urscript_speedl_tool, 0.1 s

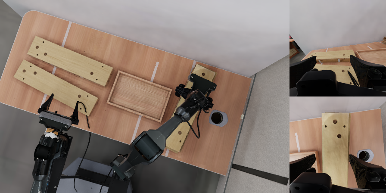R 206 1418 187, 7 98 20, 90 3 -44, 100. L -324 1360 160, 25 25 93, 95 13 -29, 100. Camera 1521, 0 99 13, 100 0 0

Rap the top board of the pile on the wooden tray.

speedl(in_tool([0.000, 0.000, 0.000, 0.00, 0.00, 0.00]), a=5) # right
rq_move(0) # right
speedl(in_tool([0.000, 0.000, 0.000, 0.00, 0.00, 0.00]), a=5) # left
rq_move(0) # left
